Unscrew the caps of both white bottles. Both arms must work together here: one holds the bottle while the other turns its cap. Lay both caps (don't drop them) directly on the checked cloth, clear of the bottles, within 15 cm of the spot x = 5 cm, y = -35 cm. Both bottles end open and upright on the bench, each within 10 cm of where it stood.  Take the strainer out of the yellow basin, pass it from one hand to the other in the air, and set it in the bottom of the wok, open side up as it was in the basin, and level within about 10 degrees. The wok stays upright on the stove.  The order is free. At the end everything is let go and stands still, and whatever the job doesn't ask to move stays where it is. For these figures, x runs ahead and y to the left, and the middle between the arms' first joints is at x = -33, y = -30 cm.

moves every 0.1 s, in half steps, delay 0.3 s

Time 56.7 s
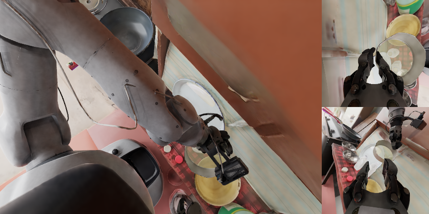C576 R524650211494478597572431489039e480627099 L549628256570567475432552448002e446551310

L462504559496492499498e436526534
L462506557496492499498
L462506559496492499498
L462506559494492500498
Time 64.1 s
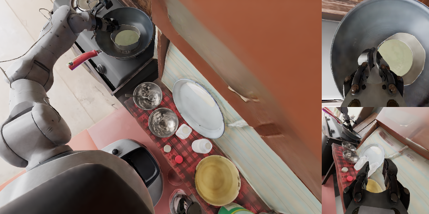C576 R524650211494478597572431489039e480627099 L442686414562566543567484428002e386630312

L501512498
L503508497
L503506497500500500520
L501504498500500500520
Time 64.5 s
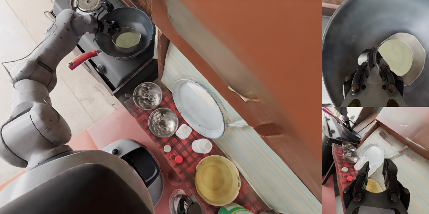C576 R524650211494478597572431489039e480627099 L442689414562566543567484428002e388631312

L501502498500500500514
hold
hold
hold
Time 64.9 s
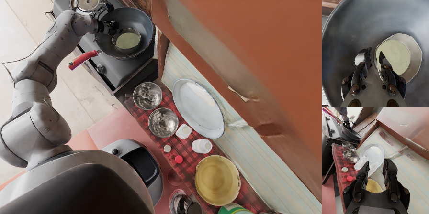C576 R524650211494478597572431489039e480627099 L442689414562566543567484428021e388632312

hold
L498476499
L498450499
L495432496
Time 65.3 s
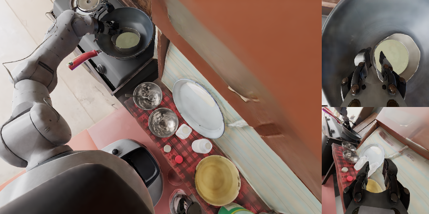C576 R524650211494478597572431489039e480627099 L442690414562566543567484428021e387631312

L492432491
L486432483
L481428476
L478426470
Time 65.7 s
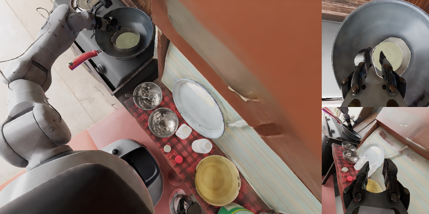C576 R524650211494478597572431489039e480627099 L441679413562566543567483428021e383628310

L477428469
L484458481
L494486495
hold
